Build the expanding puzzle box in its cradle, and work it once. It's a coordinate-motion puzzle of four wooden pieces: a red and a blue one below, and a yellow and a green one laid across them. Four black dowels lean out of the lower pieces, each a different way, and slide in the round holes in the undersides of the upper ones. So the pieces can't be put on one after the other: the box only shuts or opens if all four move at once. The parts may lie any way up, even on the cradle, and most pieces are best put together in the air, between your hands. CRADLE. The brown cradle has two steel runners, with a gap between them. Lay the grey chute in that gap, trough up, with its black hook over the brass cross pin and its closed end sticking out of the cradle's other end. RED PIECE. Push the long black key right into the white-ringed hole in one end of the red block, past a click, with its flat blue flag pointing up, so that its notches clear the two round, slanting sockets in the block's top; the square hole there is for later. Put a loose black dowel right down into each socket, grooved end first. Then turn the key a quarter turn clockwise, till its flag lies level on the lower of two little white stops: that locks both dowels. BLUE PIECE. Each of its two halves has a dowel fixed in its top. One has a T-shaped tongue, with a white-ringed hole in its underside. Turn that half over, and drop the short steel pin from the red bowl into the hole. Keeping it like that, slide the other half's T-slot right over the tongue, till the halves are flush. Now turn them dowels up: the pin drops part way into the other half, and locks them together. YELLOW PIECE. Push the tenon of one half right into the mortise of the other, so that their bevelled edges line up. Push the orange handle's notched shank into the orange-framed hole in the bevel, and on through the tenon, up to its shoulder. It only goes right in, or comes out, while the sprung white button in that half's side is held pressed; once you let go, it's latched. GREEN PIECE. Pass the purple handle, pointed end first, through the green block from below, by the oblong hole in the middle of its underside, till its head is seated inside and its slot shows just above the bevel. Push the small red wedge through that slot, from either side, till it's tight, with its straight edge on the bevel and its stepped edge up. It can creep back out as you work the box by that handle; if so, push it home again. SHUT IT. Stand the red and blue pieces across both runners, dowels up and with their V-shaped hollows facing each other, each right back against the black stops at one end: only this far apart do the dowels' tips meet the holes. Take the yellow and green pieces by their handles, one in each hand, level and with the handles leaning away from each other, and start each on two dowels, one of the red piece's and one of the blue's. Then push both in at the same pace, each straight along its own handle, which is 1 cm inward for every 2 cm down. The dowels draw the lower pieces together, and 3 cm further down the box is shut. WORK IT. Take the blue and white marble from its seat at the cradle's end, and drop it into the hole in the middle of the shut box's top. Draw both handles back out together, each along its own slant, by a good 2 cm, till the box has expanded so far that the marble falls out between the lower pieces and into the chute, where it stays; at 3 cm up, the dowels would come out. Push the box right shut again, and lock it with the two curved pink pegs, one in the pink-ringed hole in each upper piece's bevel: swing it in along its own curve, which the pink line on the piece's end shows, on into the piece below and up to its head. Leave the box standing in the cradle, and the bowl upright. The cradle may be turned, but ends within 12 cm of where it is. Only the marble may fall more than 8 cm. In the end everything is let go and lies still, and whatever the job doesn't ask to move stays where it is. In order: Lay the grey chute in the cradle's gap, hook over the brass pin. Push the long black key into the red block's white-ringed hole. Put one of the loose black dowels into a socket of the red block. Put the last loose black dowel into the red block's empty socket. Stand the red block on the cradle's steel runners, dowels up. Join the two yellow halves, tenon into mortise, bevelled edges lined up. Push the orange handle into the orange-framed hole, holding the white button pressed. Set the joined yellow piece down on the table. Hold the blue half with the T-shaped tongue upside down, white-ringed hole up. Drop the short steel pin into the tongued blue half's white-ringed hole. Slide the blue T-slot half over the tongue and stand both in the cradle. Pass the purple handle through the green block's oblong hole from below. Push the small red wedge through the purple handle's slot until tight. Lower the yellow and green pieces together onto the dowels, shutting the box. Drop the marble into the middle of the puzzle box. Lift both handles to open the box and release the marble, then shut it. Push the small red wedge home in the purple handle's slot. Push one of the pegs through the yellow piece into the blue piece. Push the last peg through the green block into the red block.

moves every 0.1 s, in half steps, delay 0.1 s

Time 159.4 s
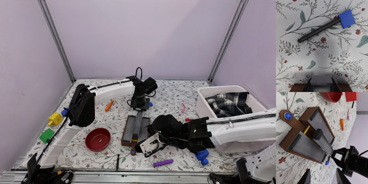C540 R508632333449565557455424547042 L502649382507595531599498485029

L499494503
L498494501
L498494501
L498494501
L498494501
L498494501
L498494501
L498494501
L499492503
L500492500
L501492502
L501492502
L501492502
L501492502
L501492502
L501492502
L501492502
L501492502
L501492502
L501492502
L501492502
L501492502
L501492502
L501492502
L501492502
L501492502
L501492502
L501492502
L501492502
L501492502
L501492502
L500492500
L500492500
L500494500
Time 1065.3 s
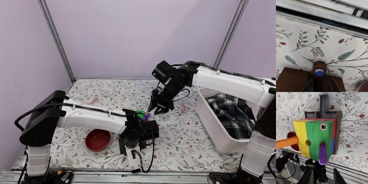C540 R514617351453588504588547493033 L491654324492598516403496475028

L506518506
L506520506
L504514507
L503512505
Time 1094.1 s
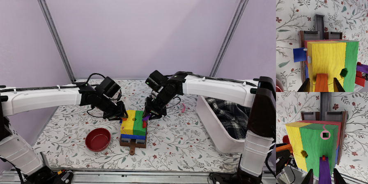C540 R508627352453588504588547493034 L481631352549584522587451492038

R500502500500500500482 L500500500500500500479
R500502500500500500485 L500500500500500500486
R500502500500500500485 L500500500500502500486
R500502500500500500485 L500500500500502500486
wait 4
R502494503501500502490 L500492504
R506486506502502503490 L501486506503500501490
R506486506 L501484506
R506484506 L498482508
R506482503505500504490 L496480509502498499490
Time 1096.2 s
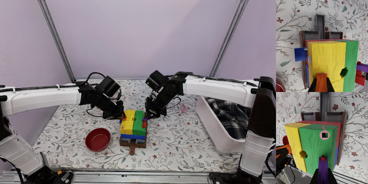C540 R508628352453588504588547493015 L480630352548585522588452492015

R517460502 L489464509
R519456501 L488462507
R519454501 L488460507
R521452500 L486458508
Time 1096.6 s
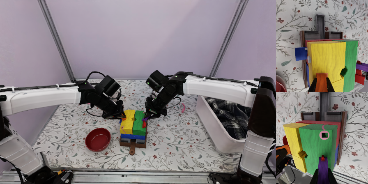C540 R508627352453588504588547493015 L480629352548585522588453491015

R519452501 L486460508
R519452501 L488462507
R519452501 L488462507504498495490
R519452501 L488462507504498495490
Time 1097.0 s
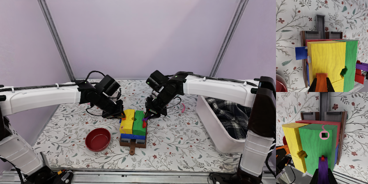C540 R508627352453588504588547493015 L480629352548585521588453491015

R519452501 L488462507504498495490
R516454500 L488462507504498495490
R513460499 L488464507505498497490
R512460500 L491466508
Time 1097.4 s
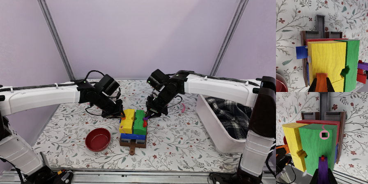C540 R509626352453588503588548493015 L479628352548585521588453492015

R512462500 L494472506
R512462500 L496472505
R512464500 L496474505
R512464500 L496474505
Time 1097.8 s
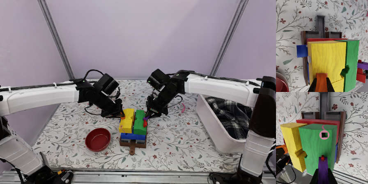C540 R509626352453588503588547493015 L479628352548585521588453492015

R512464500 L496474505
R512464500 L496474505
R512464500 L496474505
R512464500 L496474505
R512464500 L497476506
R512464500 L497478506
R510468501 L497480506
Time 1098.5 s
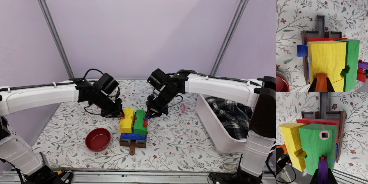C540 R510625351453588503588548493015 L478627352548585521588453492015

R505476502 L501486506
R501484502 L506496506
R499488503 L508500507
R499488503 L508500507
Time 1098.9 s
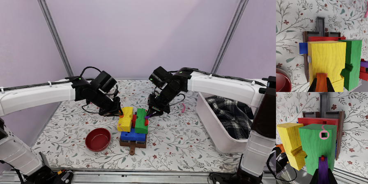C540 R511623351452588504588548493015 L477624352548585522588453492015

R499488503 L508500507
R499490503 L508500507
R499490503 L508500507
R497490504 L508500507
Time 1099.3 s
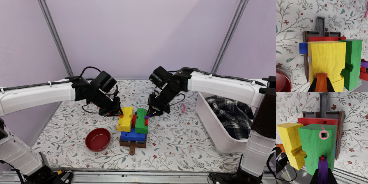C540 R511623351452588504588548493015 L477624352548585522588453492015

R499490503 L508500507
R497490504 L508500507
R497490504 L508500507
R497490504 L508500507
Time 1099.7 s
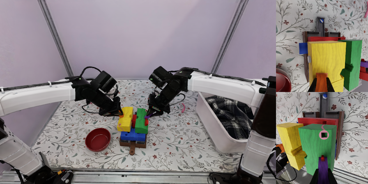C540 R511623351452588504588548493015 L477624352548585522588452492015

R497490502 L507502505
R497490502 L507502505
R497490502 L507502505
R497490499503502501490 L508502502501500502490
R496488497 L506502499500502504490
R499488498 L508504498498502505490
R500486500 L504508495498504505490
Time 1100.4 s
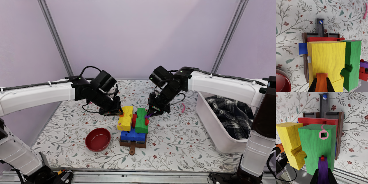C540 R511622352453588504588548493015 L477624352548584523587452492015

R500488500 L504514495497502506490
R500490500 L502518492496502505490
R500490500 L502518492496502505490
R500492500 L503516494496502505490
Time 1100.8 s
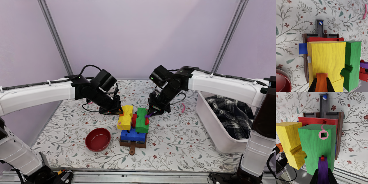C540 R512622352453588504588547493015 L477623353548584524588453491015

R498492501 L503518494496502505490
R498492501 L503516494496502505490
R498492501 L503516494496502505490
R498492501 L503518494496502505490
R498492501 L503516494496502505490
R498492501 L503518494496502505490
R498494501 L505516493496502505490
R498494501 L505516493496502505490
R497496502 L504518491496502505490
R495498503 L502518492496502505490
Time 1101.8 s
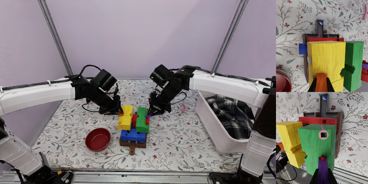C540 R512621351453588504588547493015 L477623353548584524588453491015

R495500503 L504518491496502505490
R495500503 L504516491496502505490
R495500503 L504518491496502505490
R495500503 L505516493496502505490
R495500503 L505516493496502505490
R495500503 L504518491496502505490
R495500503 L504516491496502505490
R495500503 L505516493496502505490
R495500503 L504518491496502505490
R495500503 L504518491496502505490
R495500503 L504516491496502505490
R495500503 L504516491496502505490
R495500503 L504518491496502505490
R495500503 L504516491494502506490
R495500503 L503518489494502506490
R495500503 L503516489494502506490
R497500502 L504518486493502504490
R497500502 L504518486493502504490
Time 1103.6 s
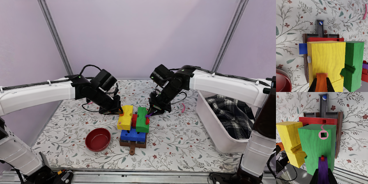C540 R512621351453588505588547492015 L477623353548585524588453491015

R497500502 L503518485493502504490
R497500502 L503518485493502504490
R497500502 L503518485493502504490
R497500502 L503518485493502504490
R497500502 L503518485494502506490
R497500502 L502518487494502506490
R497500502 L500516488494502506490
L499514494495500503490
L499512494
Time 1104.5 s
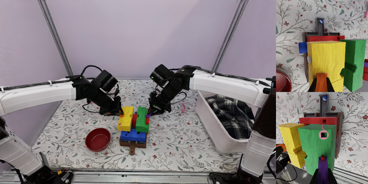C540 R512621352453588505588548492015 L478623352547585523588454491015

L501510493
L499510494
L499510494
L499510494
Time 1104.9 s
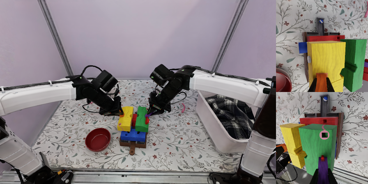C540 R512620352452588505587548493015 L478623352547585523588454491015

L499510494
L499510494
L499510494
L499510494
L499510494
L499510494
L499508494
L499508494
L499506494
L499506494
L499506494
L499506494
L499506494
L500506496
L500506496
R502502499 L500506496
L498504497
R503502498 L498504497
R504504495 L498504497
R504504495500498500490 L498504497
R506504494 L498504497
R504506495 L498504497
R504506495 L498504497
R502508492500496500490 L499504498
R502508492
R501510493
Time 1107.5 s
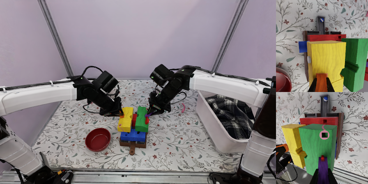C540 R512620352452588505587548493015 L478624352546586522589455491015

R501508493
R502508495
R502508495
R502508495
R502508495
R502508495
